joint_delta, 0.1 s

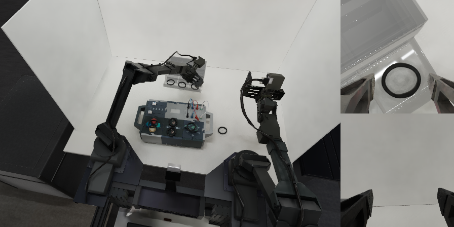R joints 1 -55 67 1 -12 1, 293 -284 373, 100 4 -3, 4 -100 -6, 67. L joints -33 39 -8 -5 29 7, 494 -37 79, 39 -30 -87, -60 -80 1, 55. Camera -340 -30 976, 55 9 -83, 16 -99 0

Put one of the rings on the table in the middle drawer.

L500474492500520499499
